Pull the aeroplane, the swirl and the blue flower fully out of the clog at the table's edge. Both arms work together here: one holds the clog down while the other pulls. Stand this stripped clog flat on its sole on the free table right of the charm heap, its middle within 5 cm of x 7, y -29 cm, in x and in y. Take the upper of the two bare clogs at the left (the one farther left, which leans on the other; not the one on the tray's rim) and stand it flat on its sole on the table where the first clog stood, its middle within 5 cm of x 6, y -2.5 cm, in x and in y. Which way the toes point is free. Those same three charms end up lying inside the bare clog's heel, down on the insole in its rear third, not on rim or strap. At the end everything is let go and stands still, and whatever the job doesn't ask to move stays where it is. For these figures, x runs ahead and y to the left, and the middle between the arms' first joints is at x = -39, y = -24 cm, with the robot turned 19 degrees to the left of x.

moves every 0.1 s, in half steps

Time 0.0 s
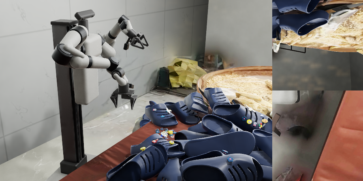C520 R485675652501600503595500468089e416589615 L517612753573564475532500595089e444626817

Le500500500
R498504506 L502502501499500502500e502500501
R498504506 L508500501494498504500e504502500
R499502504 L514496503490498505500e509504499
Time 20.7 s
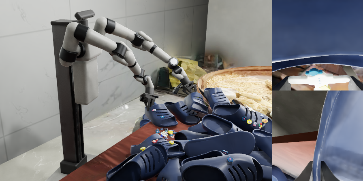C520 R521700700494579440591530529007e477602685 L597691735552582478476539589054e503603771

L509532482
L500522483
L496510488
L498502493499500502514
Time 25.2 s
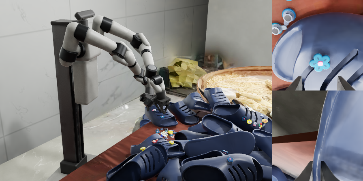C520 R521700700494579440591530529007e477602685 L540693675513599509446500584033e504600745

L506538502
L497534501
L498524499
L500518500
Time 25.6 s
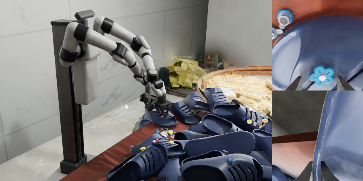C520 R521700700494579440591530529007e477602685 L541698676513599509445500584033e504604744

L498514499
L498510499
L497510501
L497510501
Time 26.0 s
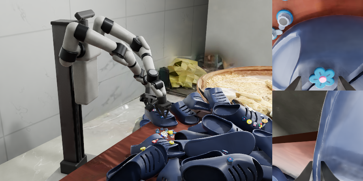C520 R521700700494580440591529529007e477602685 L541699675513599509446499584033e504604743

L497510501500500500467
L497510501500500500467
L498508499500500500480
L498508499500500500480
L498508499500500500480
L496500499
L494492498
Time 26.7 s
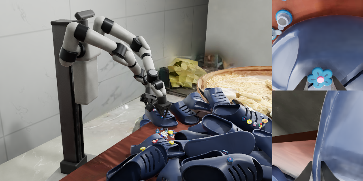C520 R521700700494579440591529529007e477602685 L541699676513599510445499584021e504604743

L492484497
L492480497
L492472497
L492466497
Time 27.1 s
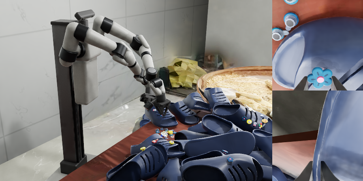C520 R521700700494580440591529529007e477602685 L540696674514599508447501585021e504603744

L498454506
L503444514
L506462513
L505484508
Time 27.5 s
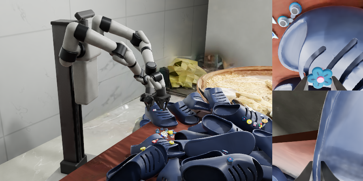C520 R521700700494580440591529529007e477602685 L540687674515598508448501585021e504597745

L502498507
L498502510
L497502509
L498502510
L497502508
L497502508
L497502508
L497502508
L497502508
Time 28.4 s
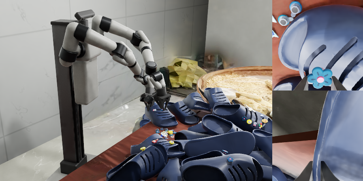C520 R521700700494580440591529529007e477602685 L541686674515598508447501585021e504596746

L498502506
L499502504
hold
hold
L516476521498498499490
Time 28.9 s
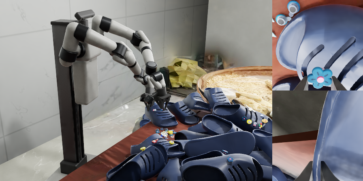C520 R521700700494580440591529529007e477602685 L540686675514599509447500585021e504596747

L533452542494496498490
L561442572492492493490
L577446586491492490490
L575466596490492492490
